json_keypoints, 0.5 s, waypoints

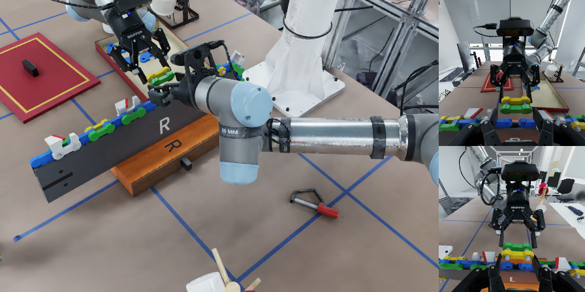R 498 -41 256, 0 82 -58, 100 0 0, 64. L 499 -8 255, 0 -90 -44, -100 0 0, 74. Camera 936 621 904, -47 -46 -75, -75 66 7
{"right": {"points": [497.8, -139.5, 324.8, 455.9, -41.4, 255.8, 539.5, -41.4, 255.8]}, "left": {"points": [499.7, 99.8, 308.4, 452.5, -7.7, 255.3, 546.5, -8.0, 255.5]}}

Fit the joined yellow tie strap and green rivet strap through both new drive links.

{"right": {"points": [498.3, -139.6, 324.7, 476.6, -41.5, 255.7, 519.8, -41.5, 255.7]}, "left": {"points": [499.6, 98.0, 308.0, 472.2, -9.6, 255.1, 526.5, -9.8, 255.2]}}
